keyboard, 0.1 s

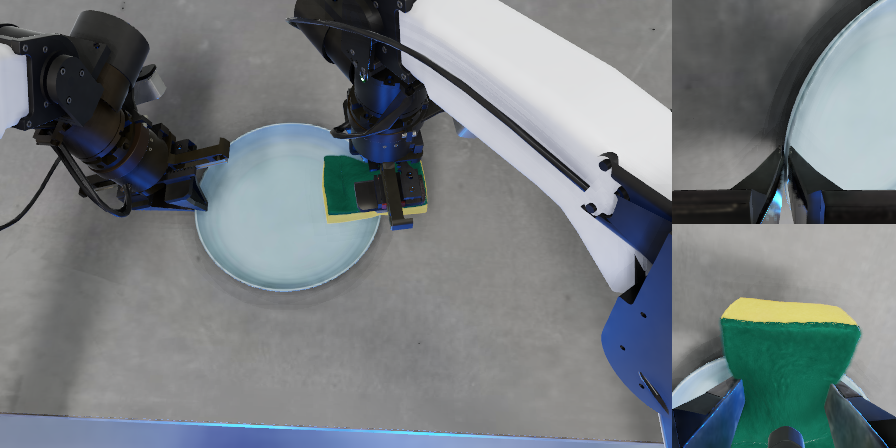R 41 540 280, 2 100 -3, 13 -3 -99, 46. L -146 581 278, 40 92 -2, 92 -40 1, 3. Camera 606, 0 92 40, 100 0 0

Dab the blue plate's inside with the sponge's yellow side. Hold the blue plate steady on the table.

R> d13 w1 x45 L> x3
